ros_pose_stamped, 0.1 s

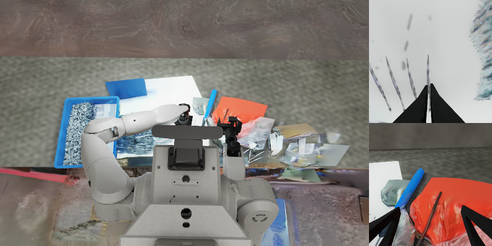R 448 -236 138, 93 2 -38, 2 -100 -1, 89. L 455 11 11, 0 0 -100, 15 99 0, 4. Camera -28 11 1285, 36 0 -93, 3 -100 1
right_pose: {position: {x: 0.4480, y: -0.2357, z: 0.1381}, orientation: {x: -0.830, y: -0.004, z: -0.557, w: 0.009}}
right_gripper: {position: 0.0891}
left_pose: {position: {x: 0.4547, y: 0.0109, z: 0.0110}, orientation: {x: 0.073, y: 0.997, z: -0.002, w: 0.001}}
left_gripper: {position: 0.0044}

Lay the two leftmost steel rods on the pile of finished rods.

right_pose: {position: {x: 0.4475, y: -0.2365, z: 0.1361}, orientation: {x: -0.830, y: -0.004, z: -0.557, w: 0.009}}
right_gripper: {position: 0.0889}
left_pose: {position: {x: 0.4546, y: 0.0134, z: 0.0225}, orientation: {x: 0.070, y: 0.998, z: 0.000, w: 0.001}}
left_gripper: {position: 0.0000}
